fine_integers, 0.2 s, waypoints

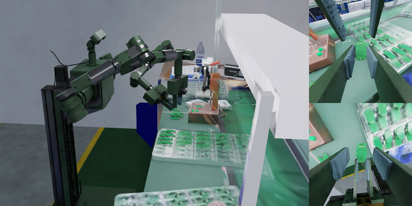R 456 29 161, 0 0 -100, -45 -90 0, 45. L 424 41 137, 78 -37 -51, -48 -87 -9, 21. Camera 519 -1774 824, -10 93 -34, 99 10 0
45626,2866,16125,30556,-7188,-62,4499,42442,4080,13689,24964,-7074,14604,2125

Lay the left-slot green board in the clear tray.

45644,2764,14062,30572,-7089,-53,4382,42441,4080,13689,24964,-7074,14604,1965
